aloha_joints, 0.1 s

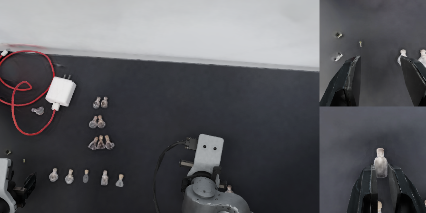R joints -18 -27 43 -17 76 27 -72, 239 -97 37, 56 -9 -82, -11 -99 4, 14. L joints 42 54 21 -31 -60 35 8, 161 286 68, 62 1 -79, 3 -100 1, 45. Camera 135 -12 763, 28 3 -96, 10 -100 0
[0.731, 0.936, 0.367, -0.538, -1.039, 0.615, 0.141, 0.56, -0.318, -0.478, 0.757, -0.305, 1.331, 0.478, -1.263, 0.18]

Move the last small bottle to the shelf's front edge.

[0.731, 0.936, 0.367, -0.538, -1.039, 0.615, 0.141, 0.57, -0.068, -0.669, 0.816, -0.548, 1.181, 0.392, -1.141, 0.00]
